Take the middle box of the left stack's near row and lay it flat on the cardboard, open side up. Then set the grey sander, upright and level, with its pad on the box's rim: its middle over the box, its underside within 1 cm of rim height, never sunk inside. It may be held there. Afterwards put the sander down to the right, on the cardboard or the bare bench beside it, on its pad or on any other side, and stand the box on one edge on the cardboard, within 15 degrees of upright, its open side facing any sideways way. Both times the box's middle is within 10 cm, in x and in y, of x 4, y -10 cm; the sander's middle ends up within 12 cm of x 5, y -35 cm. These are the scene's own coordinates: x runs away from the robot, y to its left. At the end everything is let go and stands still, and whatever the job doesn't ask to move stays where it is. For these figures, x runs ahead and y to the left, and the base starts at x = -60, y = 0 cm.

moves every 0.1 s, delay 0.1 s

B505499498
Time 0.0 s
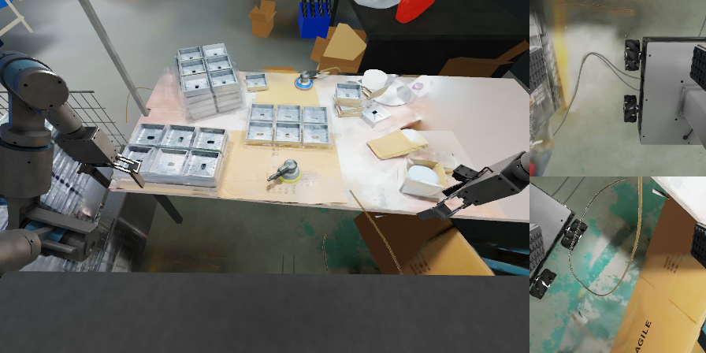C555 R605636324496598520581492558092e645610285 L399647344500600499600500501092e381614299 E500556

B510498499
B515498499
B518497500
B519497500
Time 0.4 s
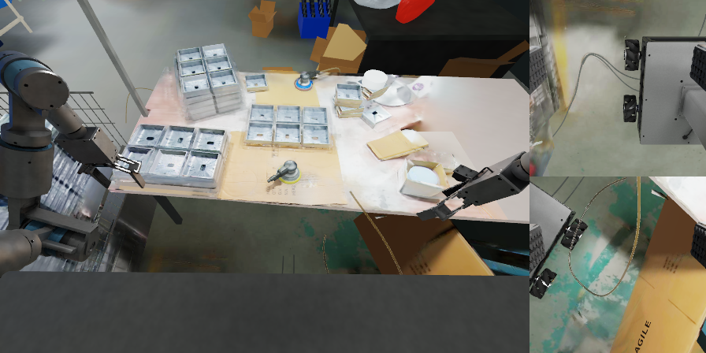C556 R603633322497598520582492557092e642607281 L396644344500600499600500500092e378612299 E500556

B520497500
B520497500
B520497500
B520497500
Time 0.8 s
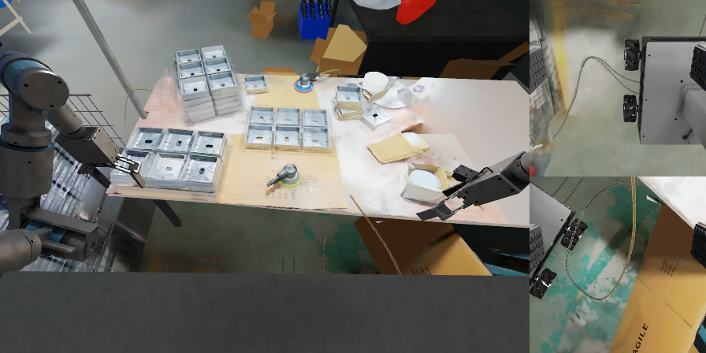C556 R607634318496598520581492557092e646608278 L400645338500600499600500501092e382613293 E500556

B519497500
B519497500
B519497500
B520497500
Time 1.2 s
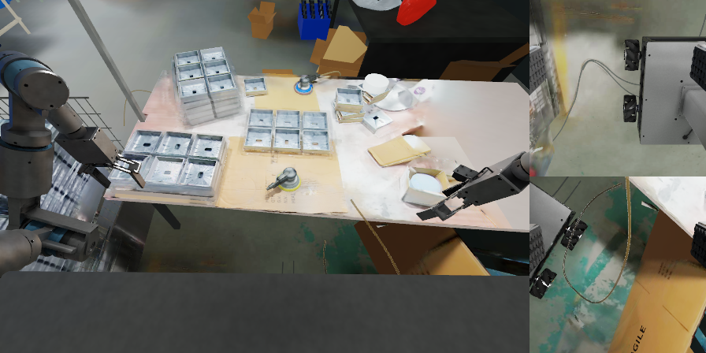C556 R605634320496598520582492557092e644608280 L398645341500600499600500500092e380612296 E500556

B520497500
B520497500
B520496500
B519496500
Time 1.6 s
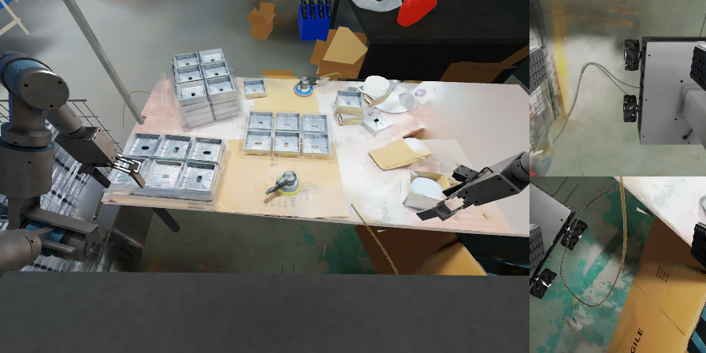C557 R603631313496598520582492557092e643605273 L396642334500600499600500501092e378610289 E500556

B519496500
B519497500
B520497500
B520497499
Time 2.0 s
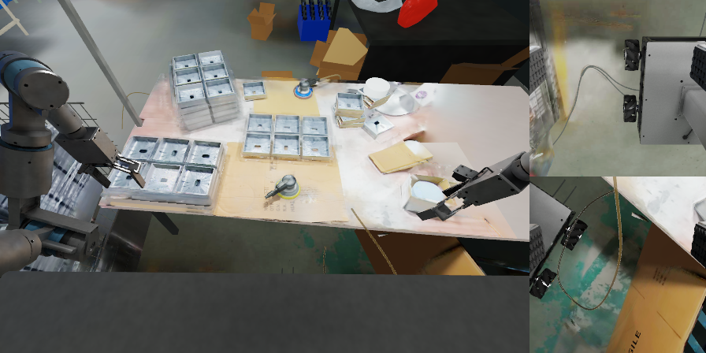C556 R606634320496598520582492557092e645608280 L399645340500600499600500501092e381613295 E500556

B520497500
B520497500
B520497500
B519497500
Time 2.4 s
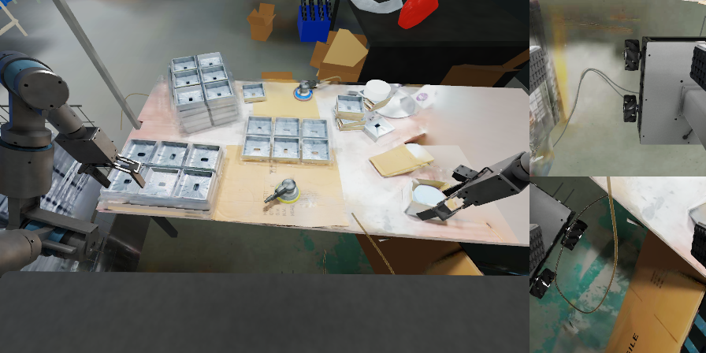C556 R606636318496598520582492557092e645610277 L399647339500600499600500500092e381614293 E500556

B519497500
B519497500
B520497500
B520497500
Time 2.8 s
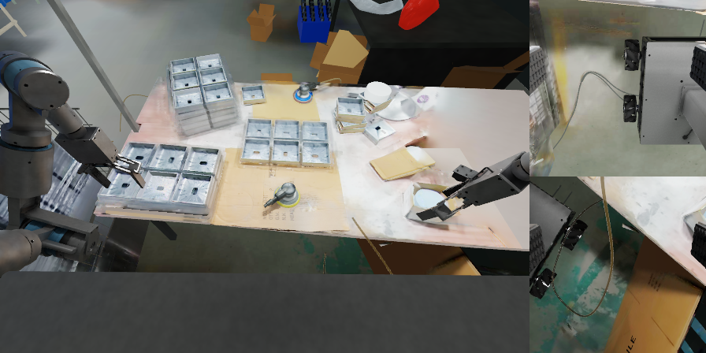C556 R607634317496598520582492557092e646608277 L400645339500600499600500500092e382613293 E500556

B520496500
B520496500
B520496500
B520497500
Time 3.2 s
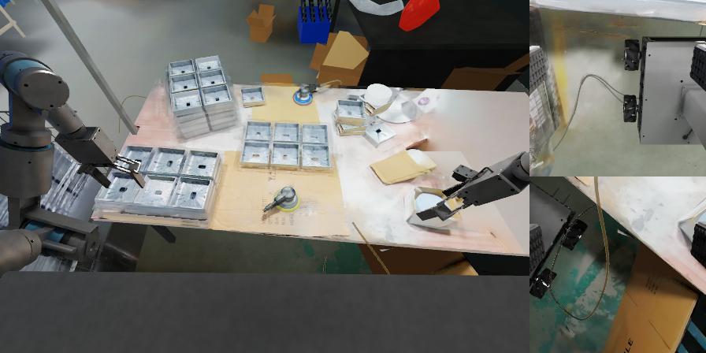C557 R611634311497598520583492555092e649608270 L405645337500600499600500498092e386613293 E500556

B519497500
B519497500
B519497500
B519497500
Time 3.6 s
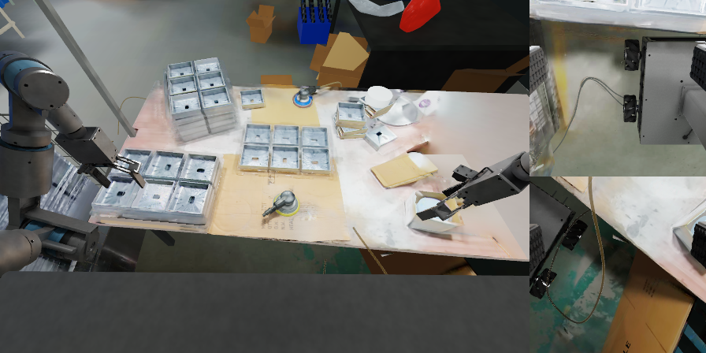C556 R604634318497598520582492557092e643608278 L398645340500600499600500500092e379612295 E500556

B520497500
B520497500
B520497500
B520497500
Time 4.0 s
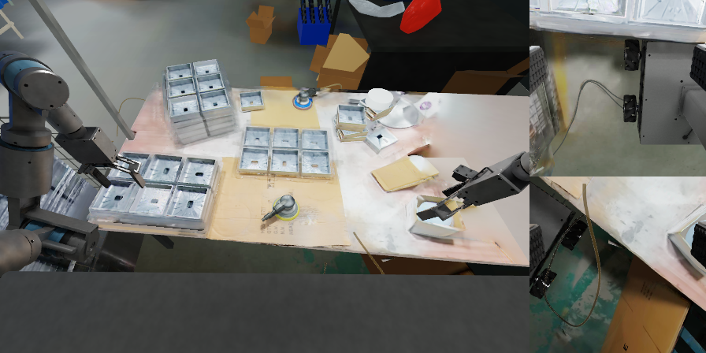C556 R605634318496598520582492557092e644608278 L398645340500600499600500500092e380613294 E500556

B520497500
B520497500
B519497500
B519496500
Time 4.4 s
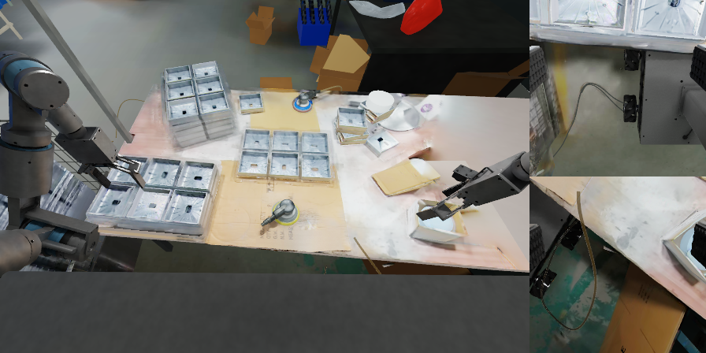C556 R605634317496598520582492557092e645608277 L399645338500600499600500500092e381613293 E500556

B519496500
B520496500
B520497500
B520497500
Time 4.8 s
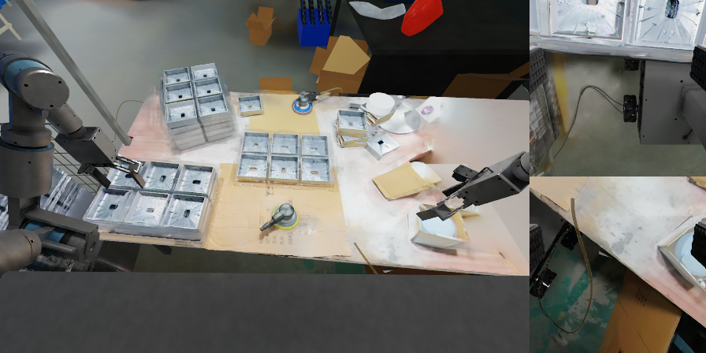C556 R604634317496598520582492557092e644608277 L397645338500600499600500501092e379613293 E500556

B520497500
B519497500
B519497500
B519497500
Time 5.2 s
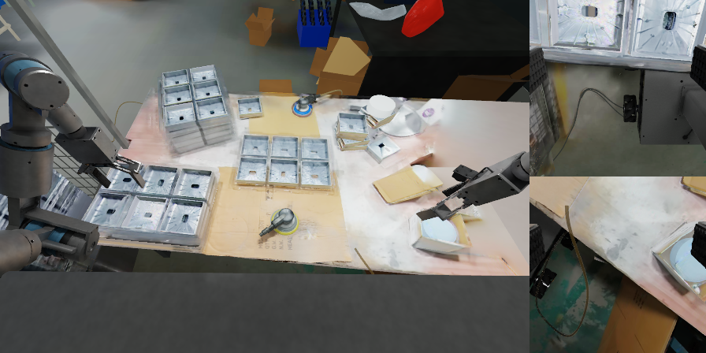C556 R607632317497598520582492556092e645606276 L400643341500600499600500499092e382611296 E500556

B520497500
B520497500
B520497500
B515497500
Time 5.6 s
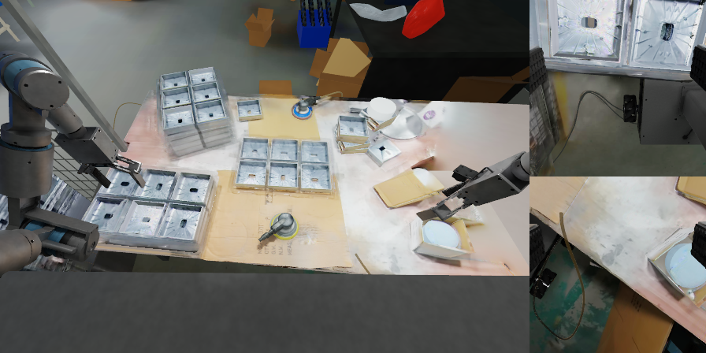C556 R606635316497598520583492556092e645609275 L400646341500600499600500499092e381614296 E500556

B510498500
B505498500
hold
hold
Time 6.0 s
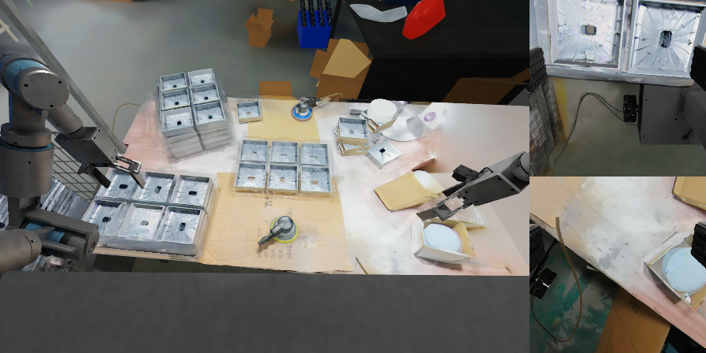C556 R605633318496598520582492557092e644607277 L398644339500600499600500500092e380612294 E500556

hold
R498501501500501501500e499501501
R492504504499503502500e495503503
R485507508498507504500e490504506
R478511512497510505500e485507508
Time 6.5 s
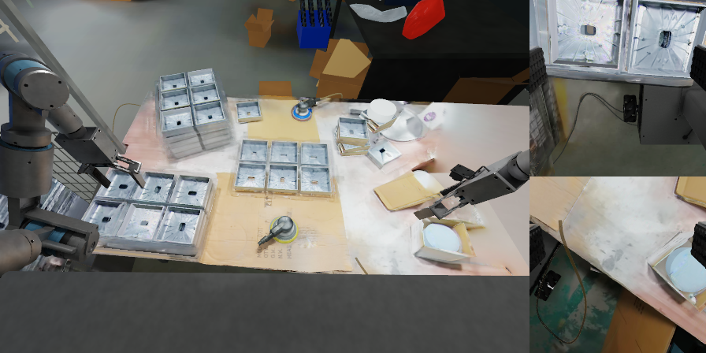C556 R602634319494598518585495552092e641608279 L398644339500600499600500500092e380612294 E500556

R471515515495513506500e481508510
R464518517494516507500e476510512
R459522518493518507500e472511512
R455526518493520506500e468512512
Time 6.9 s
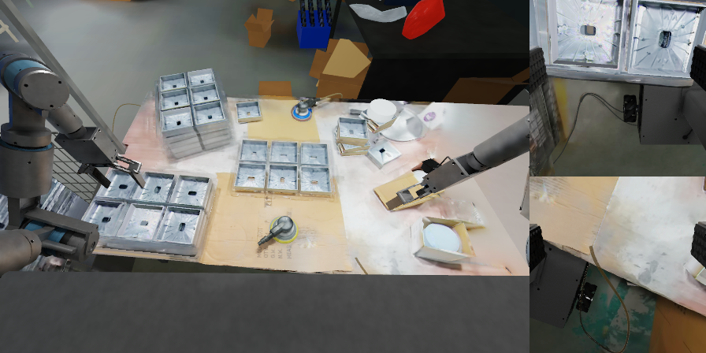C556 R587642326488599512595508529092e632612283 L398644339500600499600500500092e380611294 E500556

R453530517492521504500e465511511
R451533515492522502500e462510511
R448535513493522500500e459510510
R449537511493522498500e458508509
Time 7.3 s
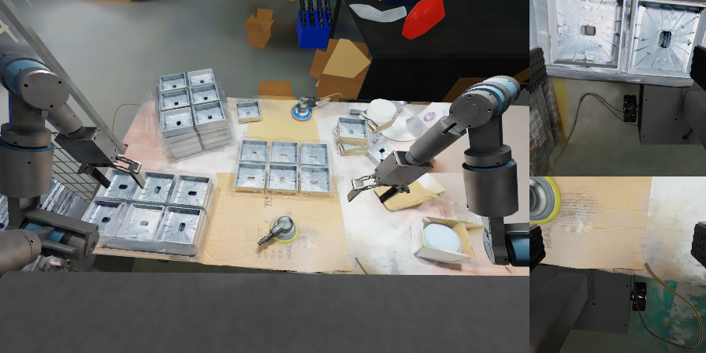C556 R566656333488599505599512493092e616617287 L398644339500600499600500500092e380611294 E500556

R449538508494522497500e457507507
R451538506496521495500e456506504
R454537504499520493500e457504503
R458534503501519492500e459502501
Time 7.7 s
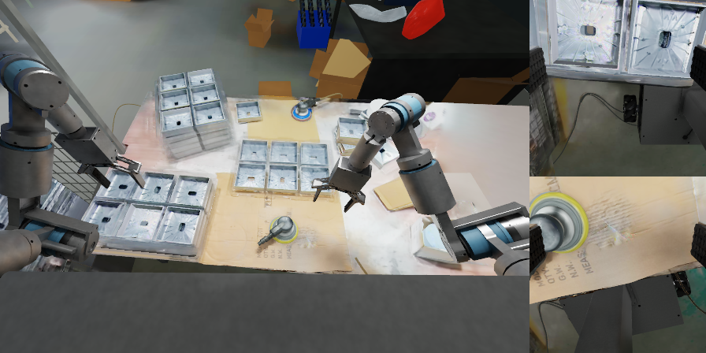C556 R546673337497600502591504458092e598619289 L398644339500600499600500500092e380611294 E500556

R462531501502517492500e460501499
R466528501504516492500e463500497
R470524502506514493500e466499496
R473520502507512494500e469499495
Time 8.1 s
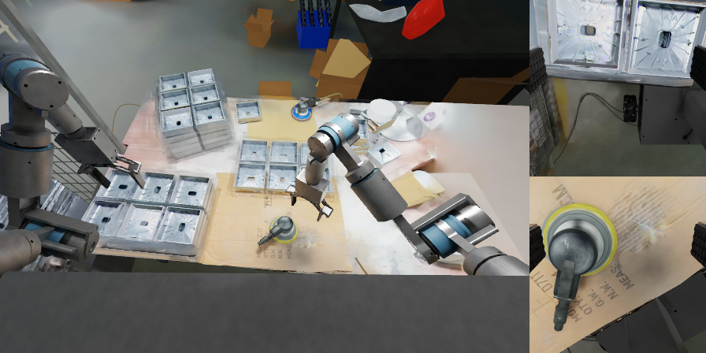C556 R531686337510599506577497436092e582619289 L398644339500600499600500500092e380611294 E500556

R478516502507510494500e473498495
R482512503507508495500e477497496
R485508503506506497500e482498496
R490505502505504498500e487498497
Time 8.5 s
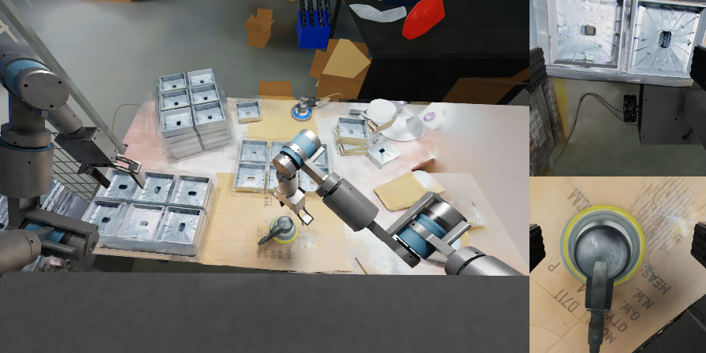C556 R524691339518597514567499426092e573619287 L398644339500600499600500500092e380611294 E500556

R494503501503502498500e492499498
R497501500e496499500
hold
hold
